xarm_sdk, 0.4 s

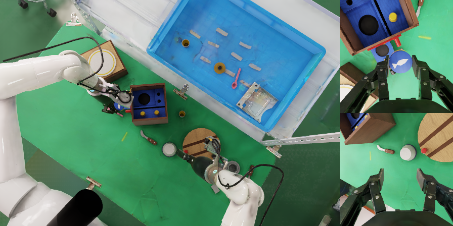R 403 -156 217, 2 48 -88, 19 -86 -47, 60. L 405 179 184, 3 -22 -98, -95 -30 4, 41. Camera 329 -141 1539, 13 10 -99, 60 -80 0
right.set_servo_cartesian([402.8, -156.5, 217.4, -151.8, -6.3, 9.4])
right.set_gripper_position(549)
left.set_servo_cartesian([404.6, 179.0, 184.2, 177.8, -12.5, -71.8])
left.set_gripper_position(376)

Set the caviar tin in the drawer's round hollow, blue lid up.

right.set_servo_cartesian([401.3, -173.9, 209.2, -158.8, -6.4, 17.6])
right.set_gripper_position(562)
left.set_servo_cartesian([418.8, 193.5, 136.8, 177.1, -13.7, -62.8])
left.set_gripper_position(267)
